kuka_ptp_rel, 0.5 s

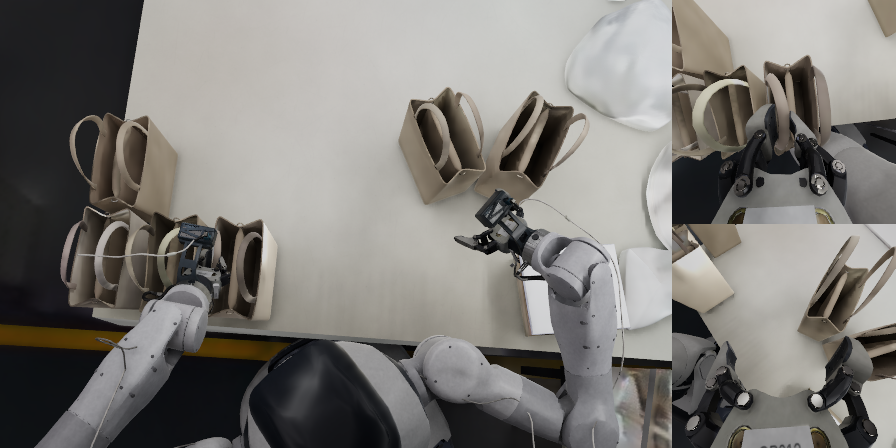R joints 7 49 23 -126 27 -31 66, 252 -438 365, 76 33 -56, 40 -92 -1, 126. L joints 113 47 -131 -129 -49 20 -31, 387 96 352, 50 -34 -80, -56 -83 0, 15. Camera 114 -61 1510, 20 -9 -97, -41 -91 0

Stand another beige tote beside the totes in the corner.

L: PTP_REL {A1 0.80, A2 0.43, A3 0.33, A4 -1.11, A5 0.56, A6 1.01, A7 1.70}
L: GRIP(0.0)
